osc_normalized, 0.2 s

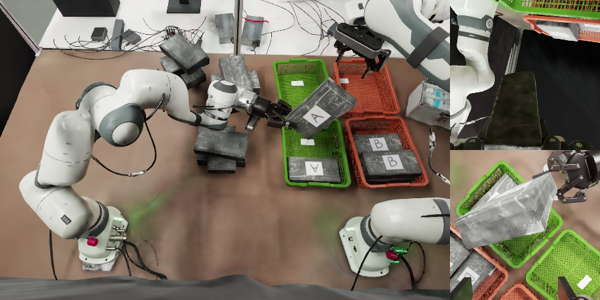R 420 -346 492, -1 -1 -100, 70 71 -2, 88. L 359 -221 284, -40 -92 -1, 90 -39 -20, 49. Camera -171 12 1095, 44 3 -90, 4 -100 -1

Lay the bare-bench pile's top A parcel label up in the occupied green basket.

[0.007, 0.014, 0.014, 0.002, -0.005, 0.000, -1.00, 0.000, -0.006, -0.006, 0.094, 0.220, 0.000, 0.79]
